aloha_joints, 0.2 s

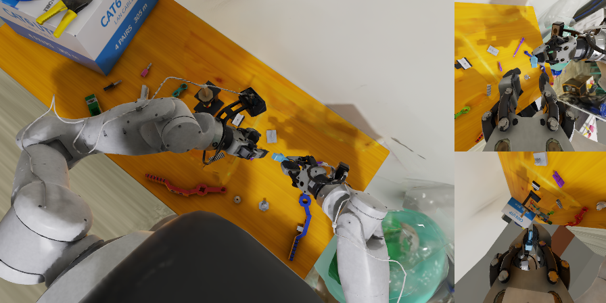R joints -49 -56 44 -99 86 53 -7, 434 6 213, 23 78 -58, -79 -20 -58, 8. L joints 64 -44 -61 -129 13 33 -56, 388 85 287, 45 -59 -67, -32 -81 49, 35. Camera 182 20 1039, 19 16 -97, 63 -78 0
[1.116, -0.776, -1.071, -2.249, 0.232, 0.572, -0.979, 0.29, -0.847, -0.973, 0.773, -1.724, 1.501, 0.927, -0.126, 0.07]

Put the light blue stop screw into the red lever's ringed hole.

[1.116, -0.776, -1.071, -2.249, 0.232, 0.572, -0.979, 0.28, -0.826, -0.938, 0.704, -1.769, 1.622, 0.820, -0.201, 0.00]
